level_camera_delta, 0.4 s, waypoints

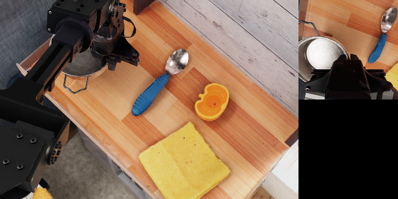R -62 697 315, 1 100 -1, 92 -1 -40, 8. Camera 771, 0 94 34, 100 0 0

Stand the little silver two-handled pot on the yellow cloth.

R601493393500502500492
